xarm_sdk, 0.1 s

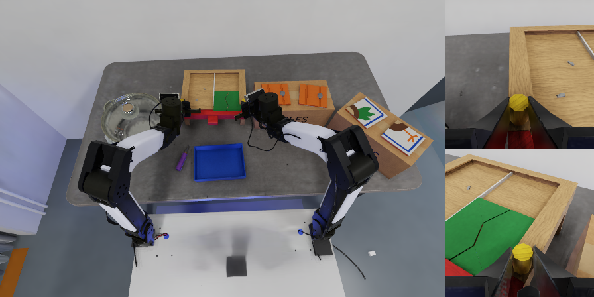R 468 -67 151, 81 41 -42, 45 -89 0, 18. L 476 179 154, 91 -6 -42, -7 -100 0, 16. Camera -117 22 862, 47 0 -88, -3 -100 -2
right.set_servo_cartesian([467.5, -67.3, 151.3, -179.9, -65.3, 26.5])
right.set_gripper_position(170)
left.set_servo_cartesian([476.1, 178.9, 153.8, 179.7, -65.3, -3.6])
left.set_gripper_position(157)

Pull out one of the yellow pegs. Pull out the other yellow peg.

right.set_servo_cartesian([466.5, -68.0, 159.4, -180.3, -64.8, 26.9])
right.set_gripper_position(0)
left.set_servo_cartesian([475.2, 179.1, 162.6, 179.7, -65.1, -3.6])
left.set_gripper_position(0)
